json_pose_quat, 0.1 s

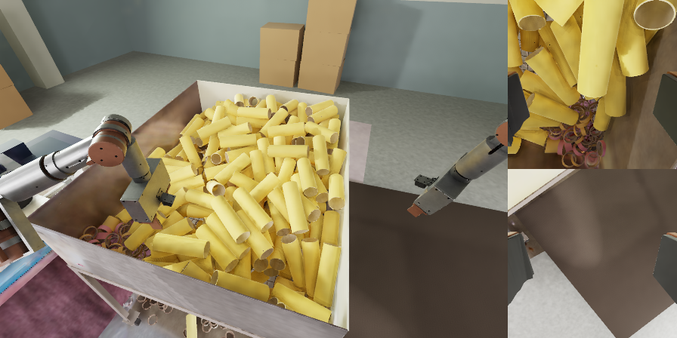R 581 -452 124, 28 0 -96, 60 -78 18, 72. L 577 264 87, 3 -6 -100, -100 8 -4, 72. Base. Camera 148 2 626, 75 0 -66, 0 -100 -1
{"right": {"position": [0.581, -0.452, 0.124], "rotation": [0.048, 0.934, 0.329, 0.133], "gripper": 0.072}, "left": {"position": [0.577, 0.264, 0.087], "rotation": [0.008, 0.677, -0.735, 0.032], "gripper": 0.072}, "base": [0.000, 0.000, 0.000]}

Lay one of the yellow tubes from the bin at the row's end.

{"right": {"rotation": [0.049, 0.934, 0.329, 0.133]}, "left": {"position": [0.575, 0.246, 0.058], "rotation": [0.016, 0.639, -0.769, 0.016]}}
